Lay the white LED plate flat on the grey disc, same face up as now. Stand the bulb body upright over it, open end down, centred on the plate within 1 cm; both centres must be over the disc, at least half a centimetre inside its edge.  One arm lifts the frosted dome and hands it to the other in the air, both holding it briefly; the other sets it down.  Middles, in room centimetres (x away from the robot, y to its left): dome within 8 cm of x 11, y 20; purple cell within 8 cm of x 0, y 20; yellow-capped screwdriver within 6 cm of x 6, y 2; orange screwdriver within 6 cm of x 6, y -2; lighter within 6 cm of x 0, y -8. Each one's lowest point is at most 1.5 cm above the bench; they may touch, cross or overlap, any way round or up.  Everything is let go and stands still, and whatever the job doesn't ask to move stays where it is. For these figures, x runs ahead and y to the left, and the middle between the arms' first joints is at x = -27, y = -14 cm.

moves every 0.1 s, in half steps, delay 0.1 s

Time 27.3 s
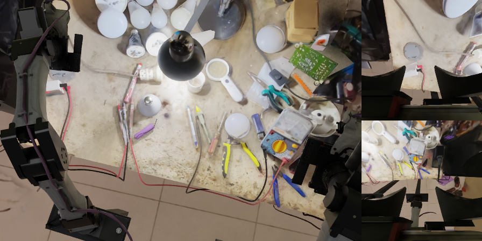C578 R574707270515588545595499470087 L418760352504590542599502488086

L633496416522498490500
L632504422524496491494
L627508426525494494494
L625514430531490495488
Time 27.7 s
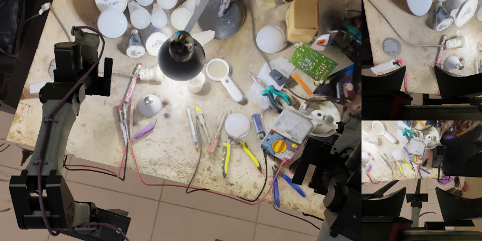C578 R574707270515588545595499470087 L441756338511580559599499484083

L622518435536488494488
L614524437536486494488
L605530441535484495488
L578530455526480499488
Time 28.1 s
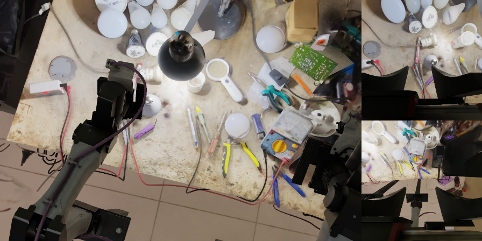C578 R574707270515588545595499470087 L466756327517563576598497480067

L552528468520480502488
L516518489512478503488
L497516498505482503490
L487516502501486505495
